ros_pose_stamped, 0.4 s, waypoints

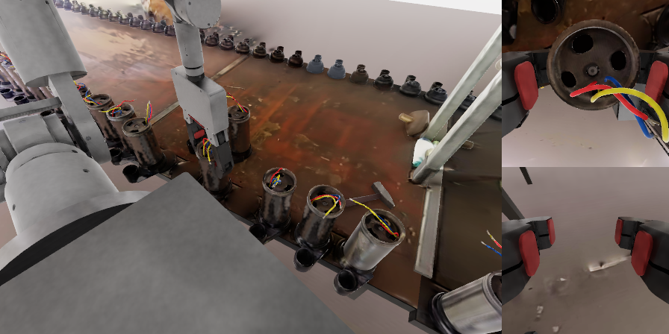R 486 -427 -223, 75 -4 -66, -3 -100 2, 106. L 395 519 134, 0 -1 -100, -10 -100 1, 86. Base. Head 46 48. Camera 120 44 698, 46 48 -74, 72 -69 0
right_pose: {position: {x: 0.4860, y: -0.4269, z: -0.2235}, orientation: {x: 0.911, y: -0.009, z: 0.413, w: 0.015}}
right_gripper: {position: 0.1060}
left_pose: {position: {x: 0.3952, y: 0.5186, z: 0.1344}, orientation: {x: 0.999, y: -0.050, z: -0.002, w: 0.005}}
left_gripper: {position: 0.0863}
base: {forward: 0.0000, left: 0.0000, turn_left: 0.000}
head: {pan: 0.801, tilt: 0.837}

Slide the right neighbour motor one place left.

right_pose: {position: {x: 0.4860, y: -0.4269, z: -0.2235}, orientation: {x: 0.911, y: -0.009, z: 0.413, w: 0.016}}
left_pose: {position: {x: 0.3924, y: 0.5267, z: 0.1346}, orientation: {x: 0.999, y: -0.049, z: -0.003, w: 0.005}}
left_gripper: {position: 0.0855}
base: {forward: 0.0000, left: 0.0000, turn_left: 0.001}
